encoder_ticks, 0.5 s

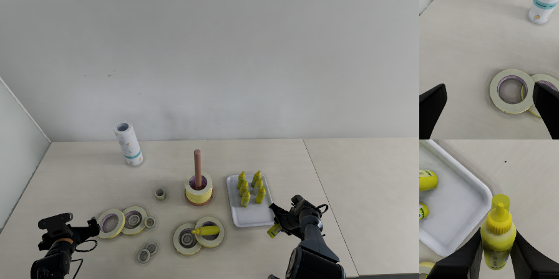R joints -25 82 -37 16 45 12, 227 -365 78, 20 8 -98, -74 -64 -20, 30. L joints 17 37 -27 2 37 -1, 204 365 198, 71 26 -66, 31 -95 -4, 99. Camera -92 -54 963, 66 -4 -75, -4 -100 2
1763,2985,1623,2233,2556,2186,30,2243,2472,1739,2067,2465,2032,99

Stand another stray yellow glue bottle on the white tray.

1952,2835,1834,2379,2109,2025,0,2243,2472,1739,2067,2465,2032,99
